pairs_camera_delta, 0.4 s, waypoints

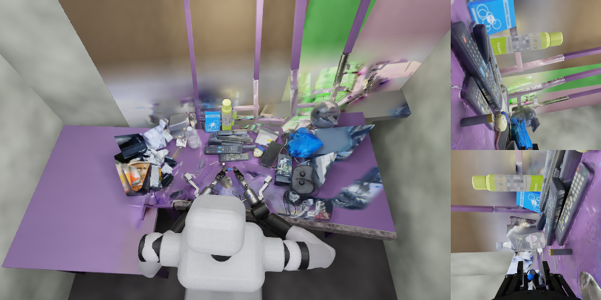R 53 109 1369, -47 -72 52, 5 56 82, 27. L 2 104 1372, 59 -72 36, 6 -41 -91, 9. Camera 1342, 0 -50 -87

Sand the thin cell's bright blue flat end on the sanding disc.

R: position x=+7 y=+14 z=+15 rotation rx=+9.0 ry=+13.6 rz=-28.5 grip=-27 | L: position x=-4 y=+11 z=+16 rotation rx=+13.7 ry=-21.7 rz=+27.8 grip=-9
